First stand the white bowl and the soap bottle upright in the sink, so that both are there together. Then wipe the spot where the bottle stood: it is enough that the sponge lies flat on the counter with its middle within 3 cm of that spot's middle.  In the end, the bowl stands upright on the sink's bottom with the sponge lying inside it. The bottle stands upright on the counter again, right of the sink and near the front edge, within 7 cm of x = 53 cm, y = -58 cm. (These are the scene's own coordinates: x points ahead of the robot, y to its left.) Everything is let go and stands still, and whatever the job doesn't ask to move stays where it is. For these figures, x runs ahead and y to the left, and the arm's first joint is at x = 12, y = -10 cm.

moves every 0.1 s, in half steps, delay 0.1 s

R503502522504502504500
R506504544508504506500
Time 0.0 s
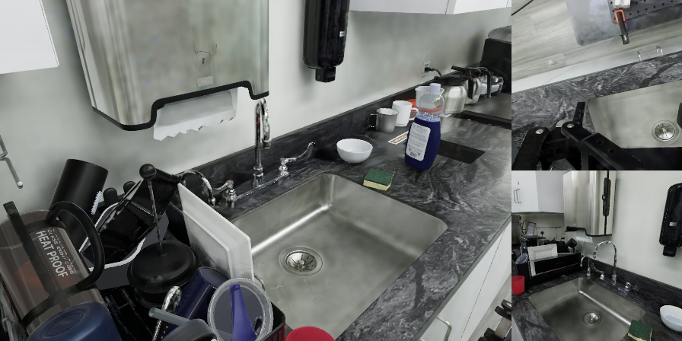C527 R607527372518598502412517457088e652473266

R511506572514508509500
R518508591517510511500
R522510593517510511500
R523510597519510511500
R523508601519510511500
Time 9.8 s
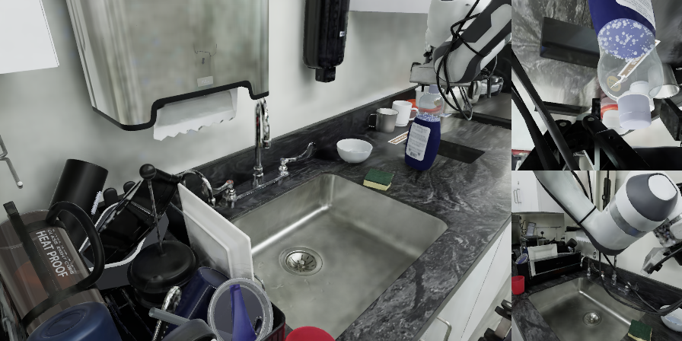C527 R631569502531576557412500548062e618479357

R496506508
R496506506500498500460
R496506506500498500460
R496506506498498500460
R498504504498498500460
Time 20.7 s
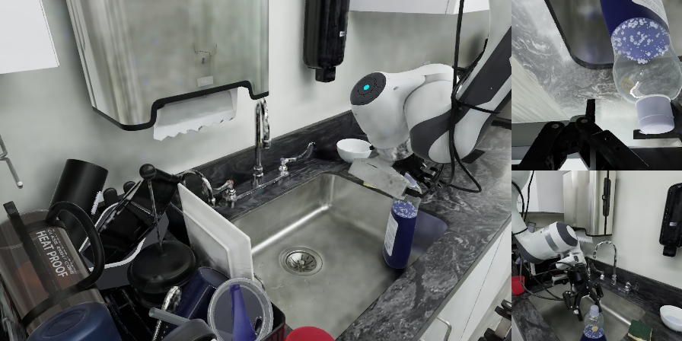C527 R597607427554577534447500585071e605470338

R496496506
R498498504
hold
hold
R494476496
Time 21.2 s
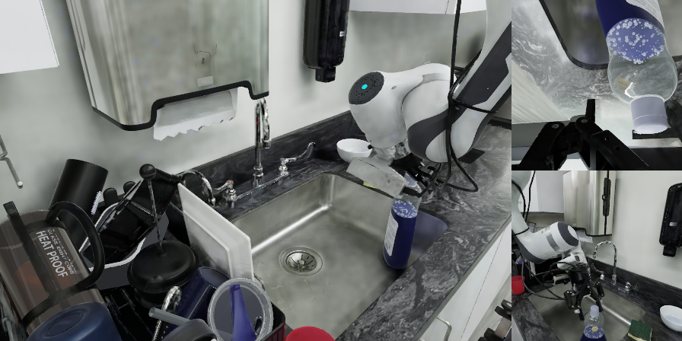C527 R596607428554577534447500585071e605470338

R488456493
R476420493498498502500
R466388494
R473398521497494512500
R482420549497492518500
R497450570495492522500
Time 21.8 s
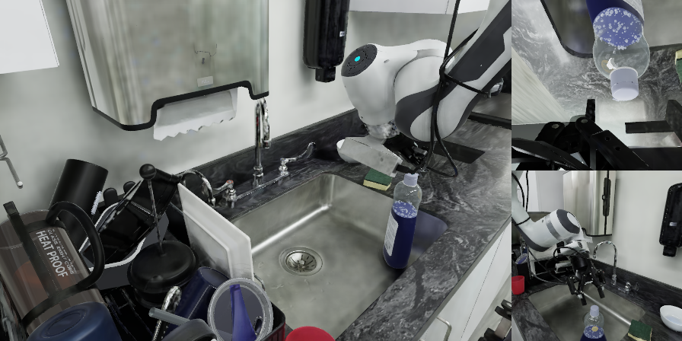C527 R590595431552579534446500584071e608467334

R504478588493492526500
R505494600493490528500
R503502606493490528500
R500508582497492520500
R498512582497492520500
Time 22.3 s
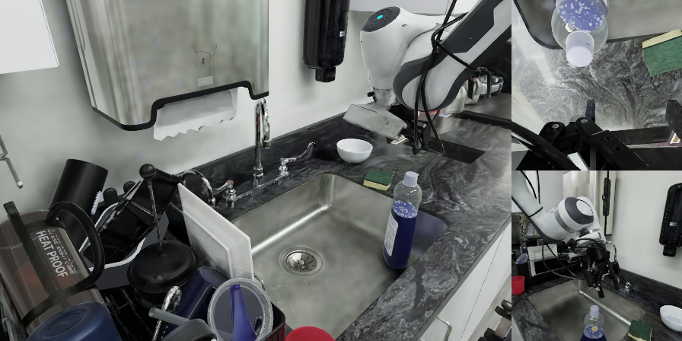C527 R590589445538587531442496581071e611467336

R494516586495490522500
R493516598495490524500
R498512582497492518500
R498516586499492520469
R496520588497492522469
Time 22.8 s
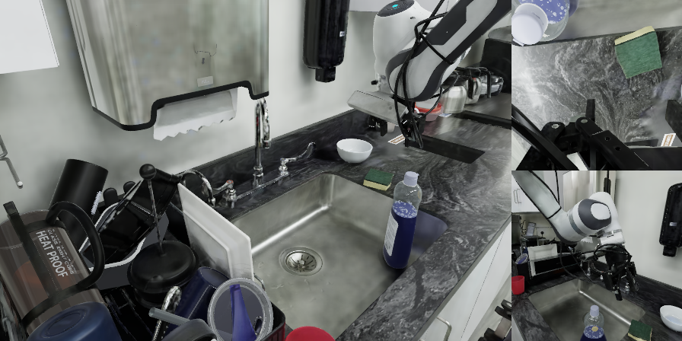C527 R590591459525592529439492579069e611472345

R495524598495490526473
R500518582499494518483
R502524586499494518494
R500530590499492520500
R497534598497490524500
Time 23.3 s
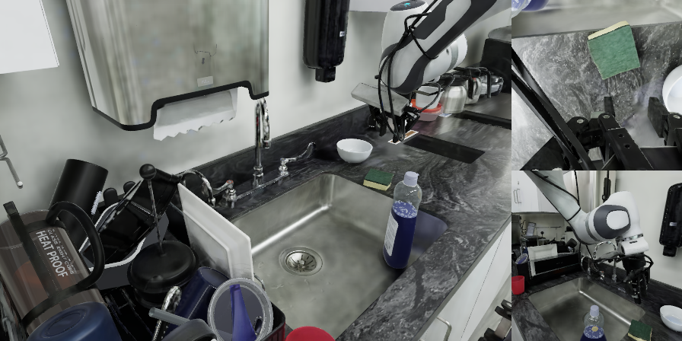C527 R590594472512596526437487577039e613478354

R502528582499494520500
R506534586499494520500
R504538586497494520500
R502544594495492522500
R506536576495496516500
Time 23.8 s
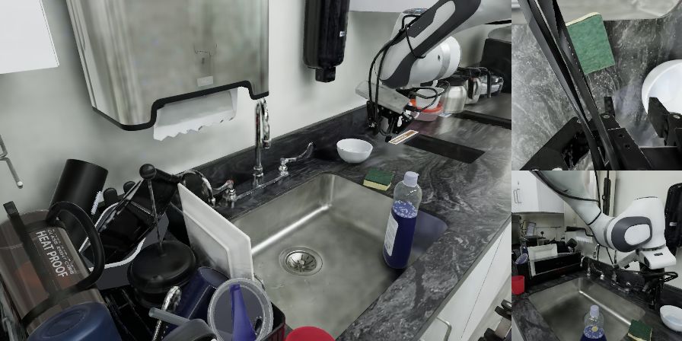C527 R590600485497597524435480573039e617487365

R505540572495496514500
R503540562495498512500
R499538558495498512500
R500536552497498512500
R502532546496498510500
